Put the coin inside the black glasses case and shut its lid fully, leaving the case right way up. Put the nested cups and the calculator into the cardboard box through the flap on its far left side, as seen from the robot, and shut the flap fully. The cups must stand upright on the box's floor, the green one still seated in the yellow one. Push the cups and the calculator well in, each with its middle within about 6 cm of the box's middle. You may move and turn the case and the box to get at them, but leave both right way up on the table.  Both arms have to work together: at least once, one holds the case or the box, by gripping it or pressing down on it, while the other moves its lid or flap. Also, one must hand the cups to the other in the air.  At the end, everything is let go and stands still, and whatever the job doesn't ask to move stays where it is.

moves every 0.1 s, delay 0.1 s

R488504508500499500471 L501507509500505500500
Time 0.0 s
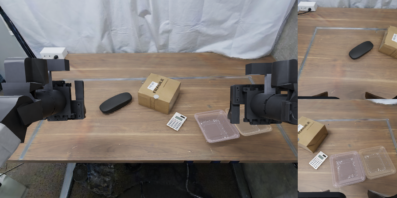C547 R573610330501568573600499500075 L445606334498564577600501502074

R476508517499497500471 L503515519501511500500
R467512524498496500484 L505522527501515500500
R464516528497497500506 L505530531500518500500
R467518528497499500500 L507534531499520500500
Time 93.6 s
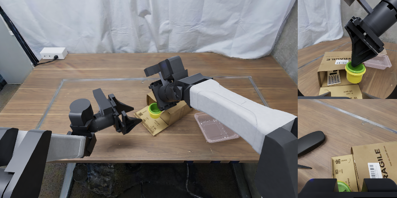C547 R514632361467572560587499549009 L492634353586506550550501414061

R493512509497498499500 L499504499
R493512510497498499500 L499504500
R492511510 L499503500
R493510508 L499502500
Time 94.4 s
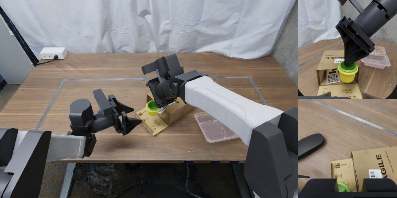C547 R512633365467573560587499550009 L492635353586507550550500413061

R497510502
R499507501
R500502500
hold
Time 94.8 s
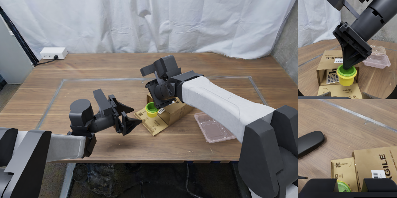C547 R511636365466575557586500551009 L492635352586507550550500413061

R500497501
R500498501
hold
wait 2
L508501505500500499513
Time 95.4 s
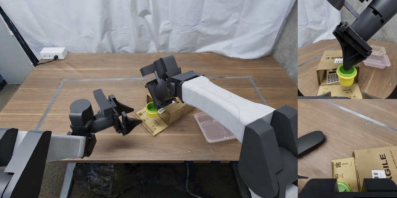C547 R511636365466575557586500551009 L492635352586507550550500413061

L517501508500500499513
L523501512500500499507
L527502516
L521501514
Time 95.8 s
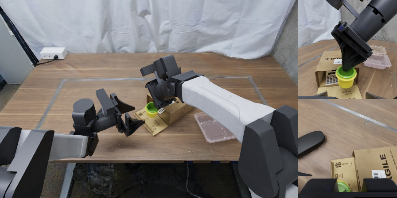C547 R511636365466575557586500551009 L495635353586507550550500413075

L518502514
L516502513
L516502513
L516502511
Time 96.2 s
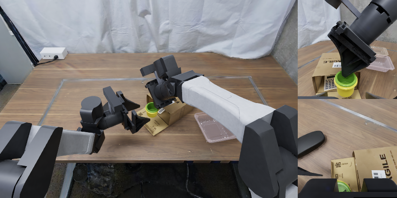C547 R511636365466575557586500551009 L499635356586507550550501413074

L515502510
L513502510
L514503509
L514504509
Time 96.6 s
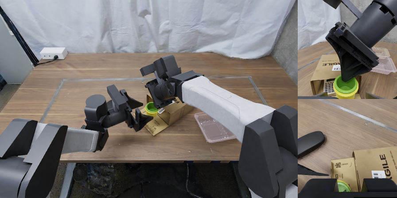C547 R511636365466574557586500551009 L502635358586507550550502414074

L514504508
L512505507
L510505505
L508505504
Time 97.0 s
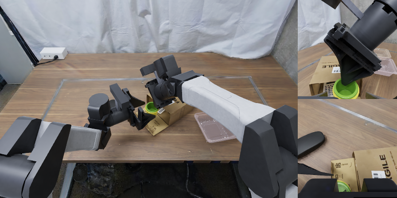C547 R511636365466574558586500551009 L503635359586507550550502414074

L508505504
L508505503
L508505503
L507504502
